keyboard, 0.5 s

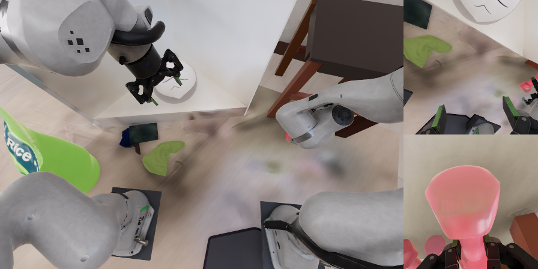R 452 773 362, 10 93 36, -96 -1 29, 36. L -113 406 293, 20 98 3, 75 -17 63, 87. Camera 824, -3 93 37, 100 3 0

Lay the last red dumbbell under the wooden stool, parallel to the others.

R> d6 f8 w12 e1 x36 L> x1
